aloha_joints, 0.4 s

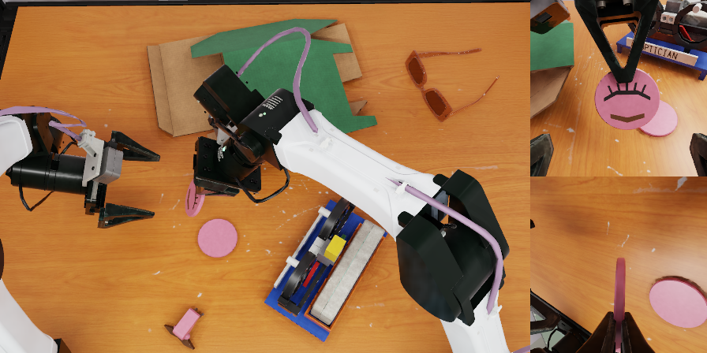R joints 45 123 104 -50 -26 50, 295 104 105, -9 54 -83, -2 -84 -54, 6. L joints 8 111 67 -70 68 115, 299 189 108, -1 -94 -35, -100 1 0, 92. Camera -7 -6 850, 40 2 -92, 0 -100 -2
[0.148, 1.934, 1.174, -1.216, 1.191, 2.010, 0.98, 0.790, 2.155, 1.822, -0.868, -0.460, 0.880, 0.06]

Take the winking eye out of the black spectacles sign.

[0.149, 1.932, 1.170, -1.205, 1.201, 2.003, 0.99, 0.787, 2.154, 1.857, -0.851, -0.490, 0.869, 0.00]
